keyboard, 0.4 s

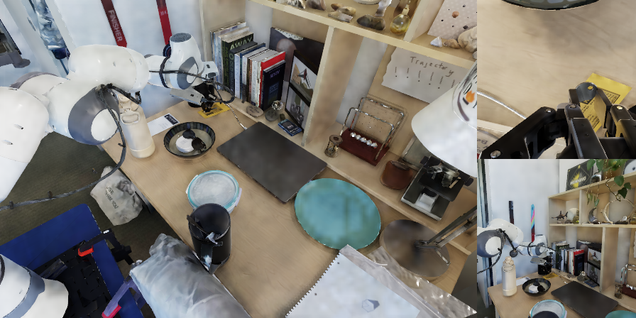R -139 669 941, 13 96 23, -88 1 47, 23. Camera 744, 0 72 69, 100 0 0

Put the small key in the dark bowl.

> a10 r6 s17 k1 e4 j1 x23
